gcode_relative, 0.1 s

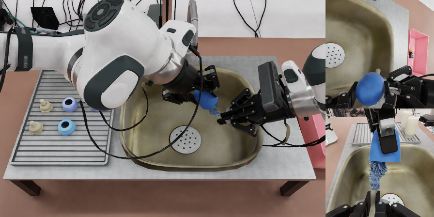R 380 -145 266, 9 79 -60, 100 -7 5, 12. L 402 -90 334, 18 -55 -81, 6 -82 57, 48. Camera -1 7 873, 56 1 -83, 2 -100 0

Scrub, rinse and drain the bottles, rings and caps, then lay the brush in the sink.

T1 G91 G1 X0.0 Y0.0 Z0.0 A0.0 B0.0 C0.0 S0.0
T2 G91 G1 X0.0 Y0.0 Z0.0 A0.0 B0.0 C0.0 S8.3
